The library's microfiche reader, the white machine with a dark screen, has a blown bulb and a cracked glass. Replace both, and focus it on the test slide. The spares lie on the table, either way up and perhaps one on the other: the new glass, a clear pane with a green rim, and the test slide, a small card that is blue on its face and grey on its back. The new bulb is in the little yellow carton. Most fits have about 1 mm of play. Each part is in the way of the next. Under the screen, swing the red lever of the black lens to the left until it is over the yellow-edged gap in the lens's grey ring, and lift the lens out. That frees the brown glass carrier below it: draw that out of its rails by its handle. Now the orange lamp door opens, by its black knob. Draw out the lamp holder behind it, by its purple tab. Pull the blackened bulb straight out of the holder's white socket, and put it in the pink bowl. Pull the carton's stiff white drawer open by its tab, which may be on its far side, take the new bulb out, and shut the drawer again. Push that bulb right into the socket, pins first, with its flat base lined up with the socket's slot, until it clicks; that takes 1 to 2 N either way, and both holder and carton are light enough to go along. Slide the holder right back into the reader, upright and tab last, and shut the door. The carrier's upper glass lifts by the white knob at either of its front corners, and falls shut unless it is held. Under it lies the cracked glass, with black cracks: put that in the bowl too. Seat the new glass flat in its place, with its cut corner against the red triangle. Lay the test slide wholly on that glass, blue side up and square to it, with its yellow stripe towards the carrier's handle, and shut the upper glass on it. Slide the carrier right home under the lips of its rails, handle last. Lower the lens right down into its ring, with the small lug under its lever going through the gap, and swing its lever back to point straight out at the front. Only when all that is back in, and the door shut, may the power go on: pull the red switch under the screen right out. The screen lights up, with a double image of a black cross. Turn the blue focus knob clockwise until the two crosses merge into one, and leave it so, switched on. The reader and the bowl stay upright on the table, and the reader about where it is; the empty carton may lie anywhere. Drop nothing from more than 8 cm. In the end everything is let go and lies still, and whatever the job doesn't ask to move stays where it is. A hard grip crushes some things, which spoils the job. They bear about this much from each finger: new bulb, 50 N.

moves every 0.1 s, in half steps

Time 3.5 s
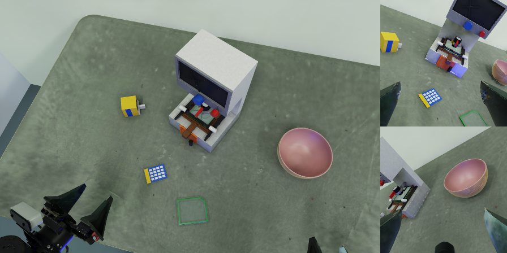C565 R563646253499529596582555484088 L445648279553528580581456461088

L530512532506504507460
L560524561509508512460
L571520579516506515460
L570504586524506513471
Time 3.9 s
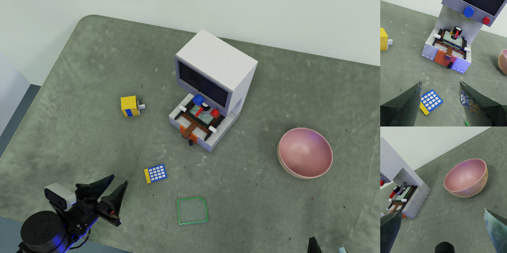C565 R563646253499529596582555484088 L457656289555533577583464456035

L572500585526508512483
L576500584523508511495
L576500584523508511500
L576504584523508511500
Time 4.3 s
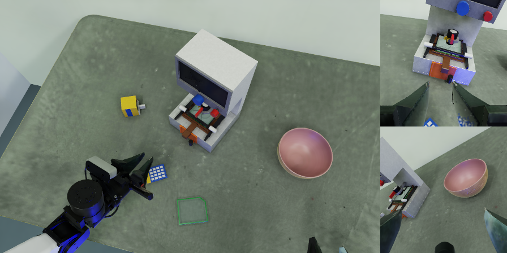C565 R563646253499529596582555484088 L472661305557530577582477448025

L576510582522510513500
L575514580520510516500
L575520578518510516500
L575526578516510517500
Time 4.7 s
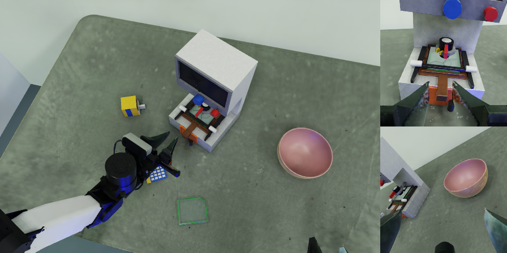C565 R563646253499529596582555484088 L487665321559528576580490441025

L563522565512508514500
L552520551509508512500
L528514528506504509500
L508514508501502506500
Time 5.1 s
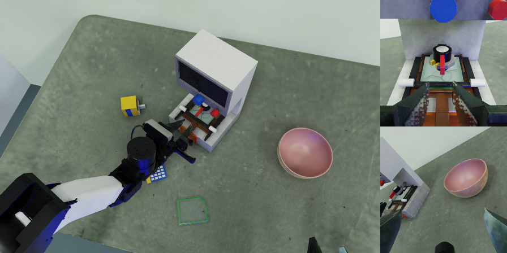C565 R563646253499529596582555484088 L495667329560527575579498438025

L502508501
L502508501
L502508500
L500510500
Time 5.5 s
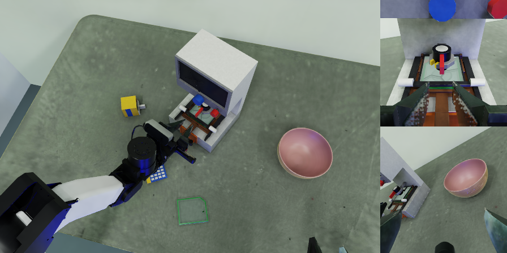C565 R563646253499529596582555484088 L495668329560527575578499438025

L500506500
hold
hold
hold
L514500517
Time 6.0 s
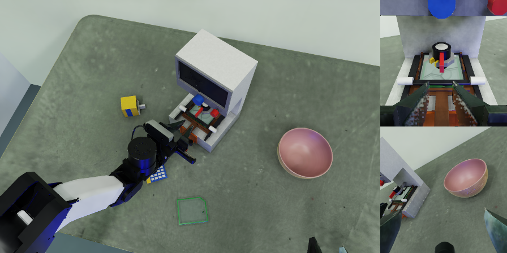C565 R563646253499529596582555484088 L495668330560527575578499438025

L529498534502500500500
L529500536
L524504529
L521506526
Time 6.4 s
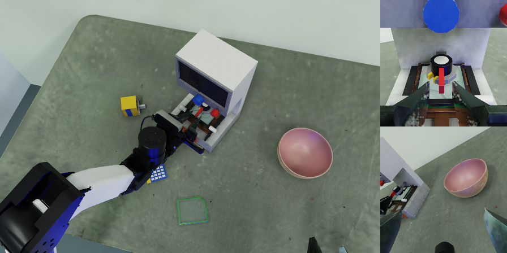C565 R563646253499529596582555484088 L501668337560526575578499438025

L520508524
L512506514
L503504503
hold
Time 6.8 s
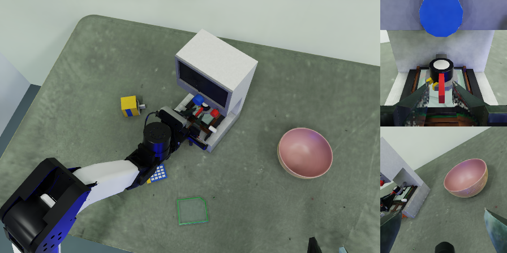C565 R563646253499529596582555484088 L503669339560527575578499438025

hold
L502502500500500500476
L502502500500500500476
L502502500500500500490
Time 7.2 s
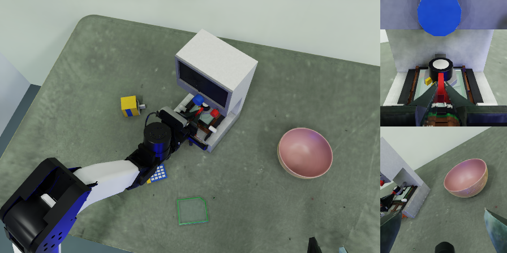C565 R563646253499529596582555484088 L503669339560527575578499437006

L500500500500500500496
L500500500500500500495
L500500500500500500495
L497500503500516500495
L495500505500532500495
L493500506500542500495
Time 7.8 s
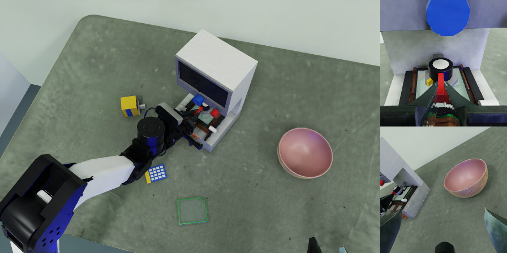C565 R563646253499529596582555484088 L502669339570527567569499428006

L495500505502542500495
L495500505502542501495
L497500505500542502495
L497500505500542502495
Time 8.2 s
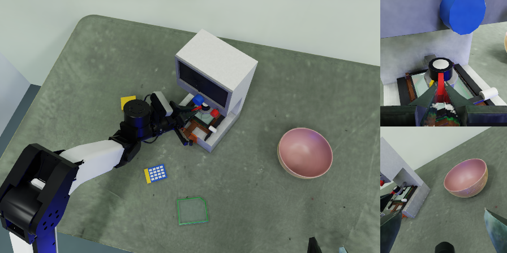C565 R563646253499529596582555484088 L501669341585526545547498412006

L497500505500542502495
L499500504500536500495
L500498502500528500495
L500496502502524501495
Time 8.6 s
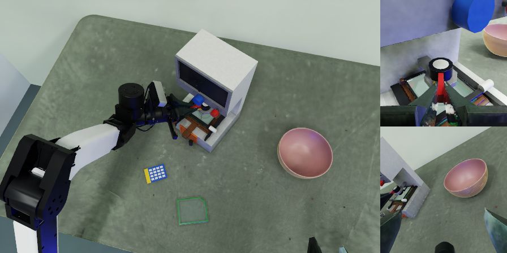C565 R563646253499529596582555484088 L500669342593526525527498404006

L500494502502524501495
L500490500502516500495
L502484500502510500495
L502474500502506500495
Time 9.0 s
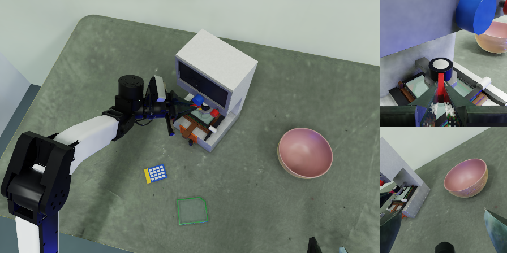C565 R563646253499529596582555484088 L500668343595528517519497402006

L501466498
L501458498
L501454498
L501468498
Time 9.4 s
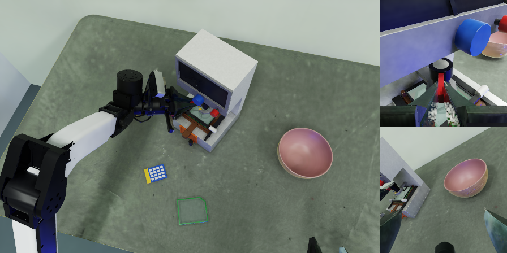C565 R563646253499529596582555484088 L500663343595528517518498402006

L501480496
L501490496
L501488496
L501488496
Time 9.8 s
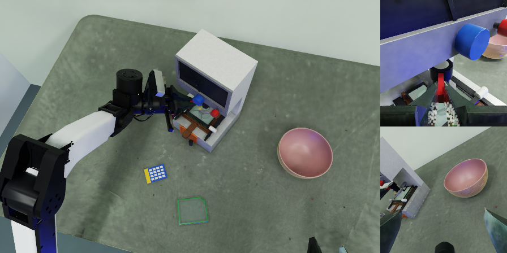C565 R563646253499529596582555484088 L500663343595528517518498402006

L501488496
L501492496
L501496498
hold
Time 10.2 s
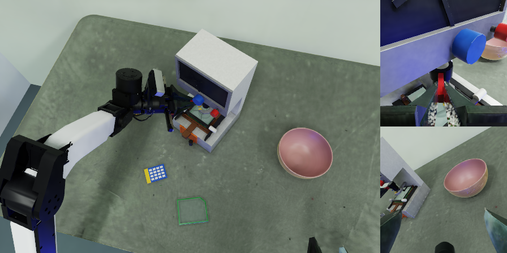C565 R563646253499529596582555484088 L500662343595527516517498402006

hold
hold
L455494493
L408492485
L383504477500490500495
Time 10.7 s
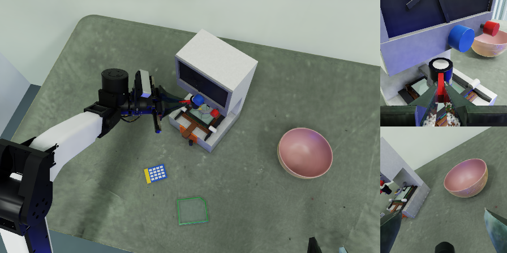C565 R563646253499529596582555484088 L489660341595526517519499402006

L387520468498480500495
L403536456500468500495
L412544452502458500495
L413548455502452500495
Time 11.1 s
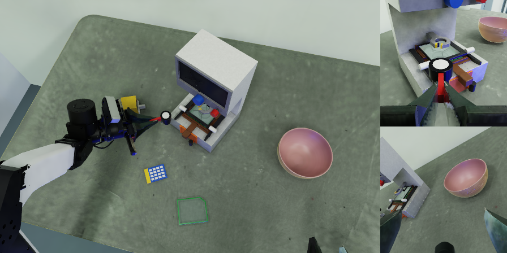C565 R563646253499529596582555484088 L470668330589528536538497408006

L406546461502448500495
L407542463502450500495
L410540462502450500495
L427536471504460499495
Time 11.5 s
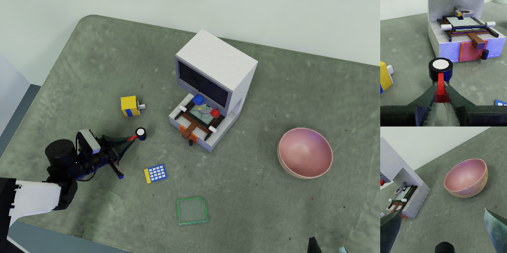C565 R563646253499529596582555484088 L454678321574529561564497423006

L444532481504468499495
L467534492504482499495
L484538500502490500495
L492532502
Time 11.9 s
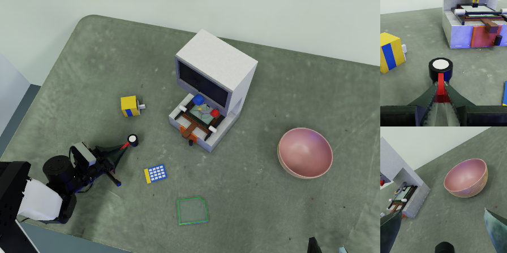C565 R563646253499529596582555484088 L449685319568528568571498430006

L494524501
L494512501
L494504501
L494502501
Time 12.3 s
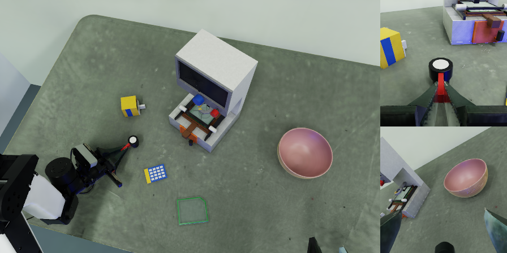C565 R563646253499529596582555484088 L449687319568527568571499430006

L494502501
L496504499
L496504499
L496504499
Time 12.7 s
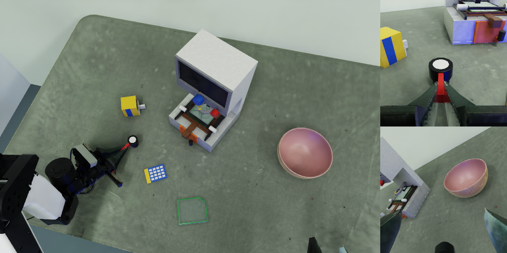C565 R563646253499529596582555484088 L448688319567527569572498430006

hold
hold
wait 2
L500502500
L500504500
